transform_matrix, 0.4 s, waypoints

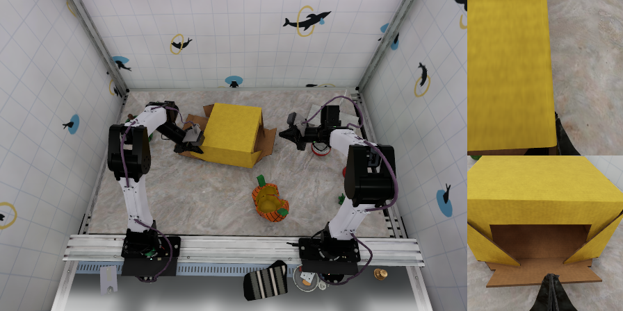R 394 -162 137, 30 86 -41, 95 -30 6, 0. L 354 156 81, -19 -68 -71, -97 26 1, 2. Camera -165 -14 946, 50 4 -87, 2 -100 -3
right matrix: 0.068 0.952 0.298 0.394 0.407 -0.299 0.863 -0.162 0.911 0.063 -0.408 0.137; gripper: 0.000
left matrix: -0.176 -0.966 -0.189 0.354 -0.687 0.258 -0.680 0.156 0.705 0.010 -0.709 0.081; gripper: 0.002

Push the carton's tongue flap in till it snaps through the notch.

right matrix: 0.172 0.946 0.274 0.383 0.443 -0.323 0.836 -0.185 0.880 -0.023 -0.475 0.121
left matrix: -0.172 -0.969 -0.175 0.357 -0.697 0.245 -0.674 0.158 0.696 0.006 -0.718 0.080; gripper: 0.000
